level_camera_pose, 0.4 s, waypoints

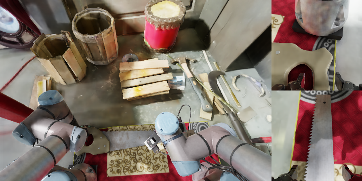R 125 756 110, 10 99 2, 13 0 -99, 88. L -310 751 83, 9 91 -40, -98 0 -22, 62. Camera 779, -2 90 44, 100 2 0
R531689277510599502513500401088 L423688271509591460402500478062

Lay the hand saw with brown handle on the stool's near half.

R531690277510599501514500401088 L423689271509591460402500478022
